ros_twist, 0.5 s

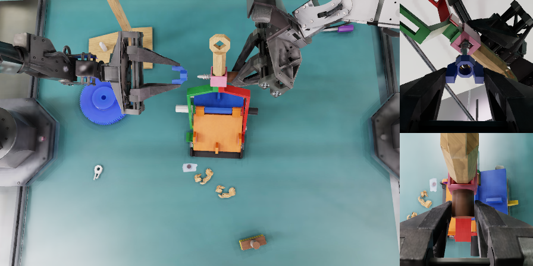R 88 -48 194, -21 71 -67, 94 -4 -33, 20. L 93 69 190, -5 -100 0, 87 -5 48, 32. Camera -156 -7 792, 22 4 -97, 0 -100 -5

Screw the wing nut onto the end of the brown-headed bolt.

right_twist: {linear: {x: 0.000, y: 0.000, z: 0.000}, angular: {x: 0.00, y: 0.00, z: 0.00}}
right_gripper: {position: 0.000}
left_twist: {linear: {x: -0.003, y: -0.025, z: 0.003}, angular: {x: -0.02, y: 0.00, z: 0.02}}
left_gripper: {position: 0.000}
